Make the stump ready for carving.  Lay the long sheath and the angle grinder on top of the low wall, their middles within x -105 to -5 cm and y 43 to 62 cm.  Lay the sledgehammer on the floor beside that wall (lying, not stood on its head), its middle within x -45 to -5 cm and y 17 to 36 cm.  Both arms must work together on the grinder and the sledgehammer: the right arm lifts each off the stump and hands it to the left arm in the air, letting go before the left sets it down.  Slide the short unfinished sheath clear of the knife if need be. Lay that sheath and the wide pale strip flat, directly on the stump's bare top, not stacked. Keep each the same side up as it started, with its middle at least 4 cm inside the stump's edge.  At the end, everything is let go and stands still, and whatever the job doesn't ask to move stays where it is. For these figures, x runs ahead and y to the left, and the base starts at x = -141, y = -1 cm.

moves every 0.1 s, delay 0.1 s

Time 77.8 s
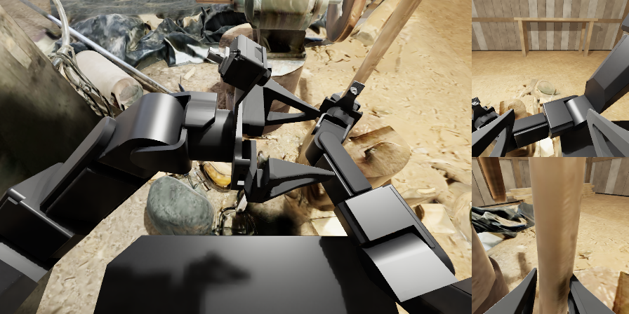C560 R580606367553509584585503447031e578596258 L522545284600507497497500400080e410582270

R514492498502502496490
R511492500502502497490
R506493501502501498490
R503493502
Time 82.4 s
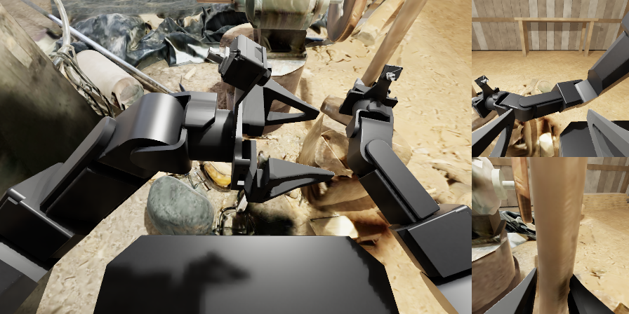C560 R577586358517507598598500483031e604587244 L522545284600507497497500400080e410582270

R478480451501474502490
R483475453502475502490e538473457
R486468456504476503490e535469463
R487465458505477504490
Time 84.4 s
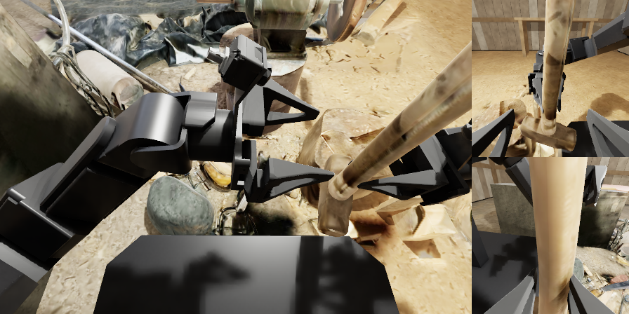C560 R538561281402509485484495599031e638545239 L522545284600507497497500400080e410582270

R497495507492500507490
R499496511492503508490
R499496511492505508490
R499496511492505508490
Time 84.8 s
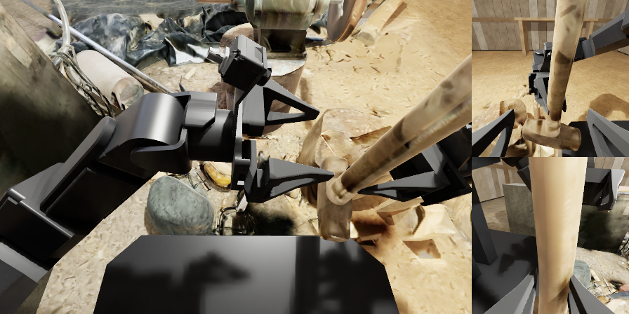C560 R537561280402510481481495598031e637545241 L522545284600507497497500400080e410582270

R499496510492504508490
R500496508492503508490
R499496509492504509490
R499496510492504509490
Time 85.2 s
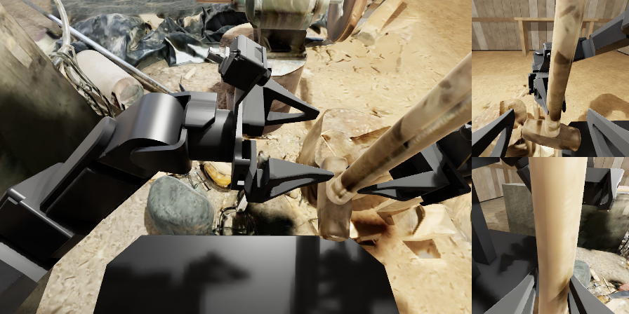C560 R537561280402510481481495598031e637545241 L522545284600507497497500400080e410582270

R499496510492504508490
R500496510492504508490
R500496510492504508490
R500496510492504508490
R500496510492504508490
R500496510492504508490 L509504497502499499500
R500496510492504508490 L518508495503498497500
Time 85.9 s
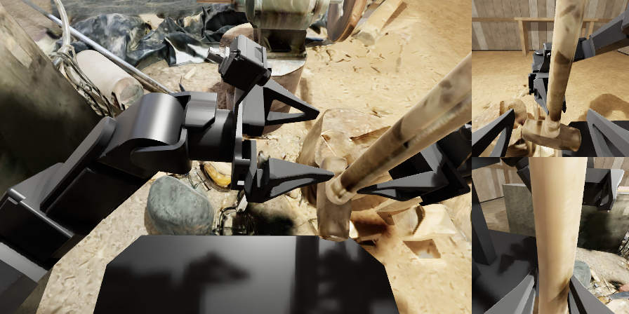C560 R537561280402510481480495598031e637546241 L523545285600508499499503400080e413583269

R500496510492504508490 L530510488502500495500
R500496510492504508490 L535515488503499495500
R500496510492504508490 L533510491501500496500
R500496510492505508490 L528508494498500498500
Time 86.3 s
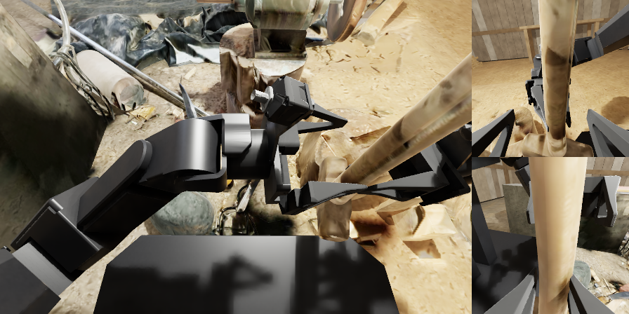C560 R537561280402510481480495598031e637546241 L536549281600501501501509400080e423589268

R500496510492505508490 L523504499
R500496510492504508490 L520503499
R500496508492503508490 L513503500499501500460
R500496509492504508490 L507502500499501500460
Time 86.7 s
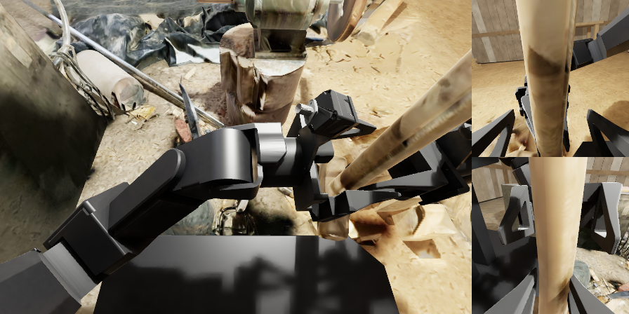C560 R537561280402510481480495598031e637546241 L542549281600500501501508400055e429592268

R500496510492505508490 L503502501499500500460
R500496510492504508490 L503501499500500500460
R500496508492503508490 L502500500500500500469
R500496509492504508490 L502500500500500500469
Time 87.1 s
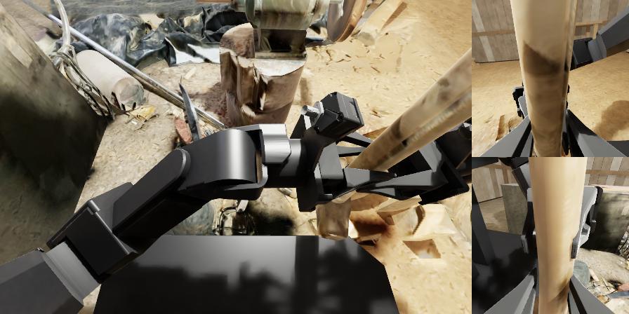C560 R537561281402510482481495598031e637546241 L542550280600500501501508400032e430592268

R500496509492504508490 L502500501500500500469
R500496509492504508490 L502500501
R500495509492504508490
R500495508492504508490
R499495508492504508490
R499495508492504508490
R499495508492503508490
R499495508492503508490
R499495508492504508490
R499495507492504509490
R499495507492504509490
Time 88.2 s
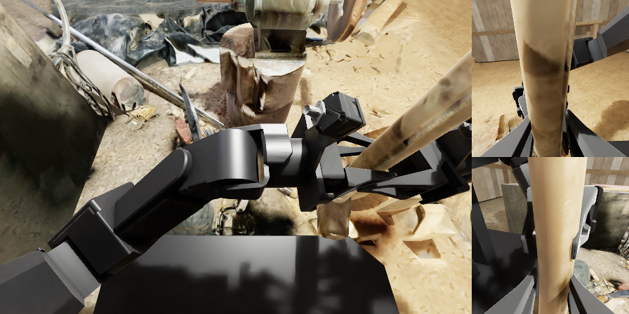C560 R538561281402510482481495598031e637546241 L542550280600501501501508400032e430592268

R499495507492504508490
R499495507492504508490
R496500507492504509490 L498500500
R494504507491503509490 L495500500
R489512507489503510490 L490499500
R484518507488503510490 L485499500
R480523506487504509490 L480497499
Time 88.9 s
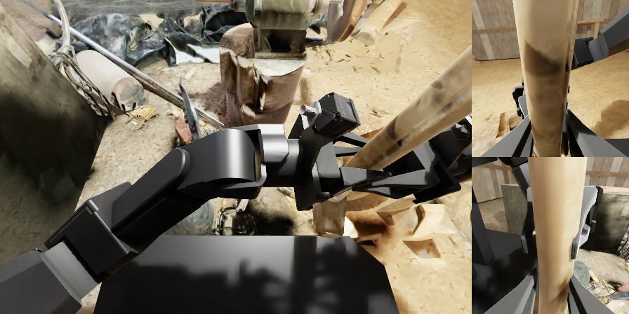C560 R535564282402508481481495598031e635550243 L540552282600503501501507400032e427591267

R478526505486503508490 L477493498
R475529504485503508490 L473488497501500496490
R473531504485503507490 L470483496502500495490
R471530503485503506540 L467477495504501493490
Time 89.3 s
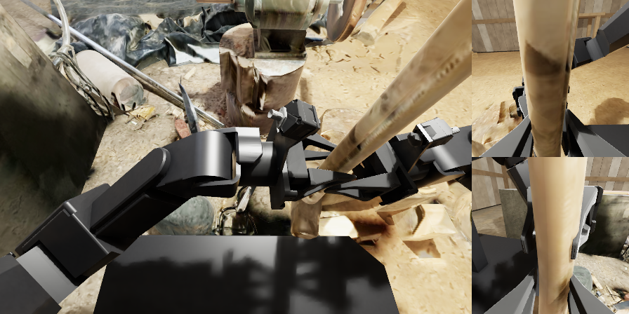C560 R527569283402502481481497598031e629559246 L532558283600508501501504400032e418589264

R471530503486503505540 L467472494505501492490
R480532505486503502540 L466469494505501492490
R490537507487503498529 L466461491506501490490
R507538511487504497515 L467457490508502489490
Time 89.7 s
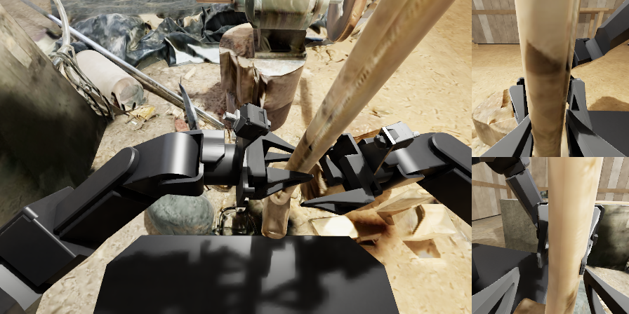C560 R518568283402494479479496598079e624566249 L521562286599511503503500400032e405584260

R519539514486505497506 L466457487509503490490
R531539515487507496500 L464459489508498490490
R540538515489507494500 L463461492508493490490
R534536513488508494500 L473463490508495491490
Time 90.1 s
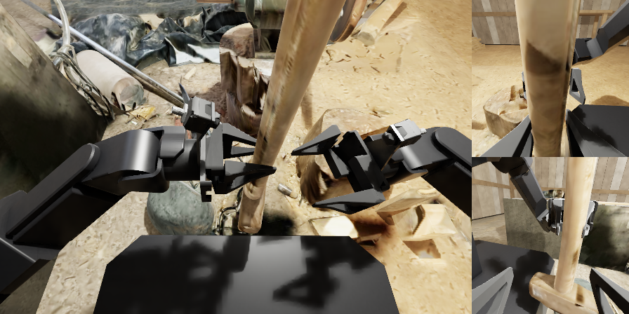C560 R527569286403495477477494597085e625565248 L507561289599509510510500401032e394578253

R530538514488508495500 L474463490509495492490
R532538513488506497500 L470460492510494491490e480489472
R537538519488508496500 L464461493511492492490e477484466
R527536515488509496500e505497490 L477462492510495493490
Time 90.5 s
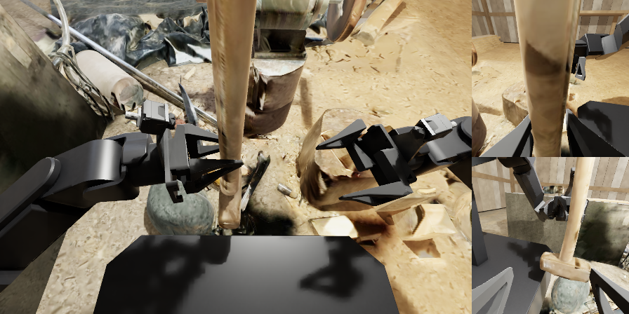C560 R537571289403499477477491597085e628562246 L495563292597509524524500403032e386574241

R523534514488509498500e505496493 L479463491509496494490
R526537510488505496500 L476460491510495492490
R528534517490507497500 L469462493511492494490
R522531516490509498500 L480463493511496495490
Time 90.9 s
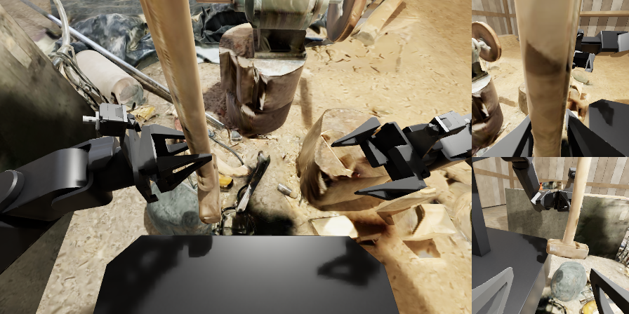C560 R545574293402502478478491597085e630559246 L484564295593510537537500407032e380568231

R514529511488508500500e503497498 L481462494510496495490
R512531505488506500500e504493500 L478460495511495493490
R518535504488505496500 L471464497510492495490e489480471
R515532504488506498500 L482465495510496497490e493486481
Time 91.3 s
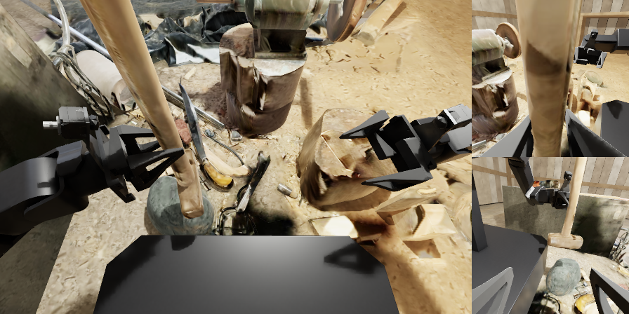C560 R548573295402501479479489597085e631555248 L472565298587509548548500412032e375562222

R509532504488507499500e502497499 L482464499511495496490
R507530503488507499500e503493500 L478461501512493495490
R509533499487505496500 L472463502511492497490
R507531499488506498500 L483464500510496499490
